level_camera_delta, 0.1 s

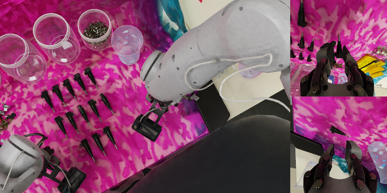R 44 965 189, -1 100 0, -85 -1 52, 27. L -264 973 8, 0 100 0, -54 0 -84, 14. Camera 1050, 0 98 20, 100 0 0

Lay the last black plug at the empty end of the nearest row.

R502500501501447499501 L498499499500500500486
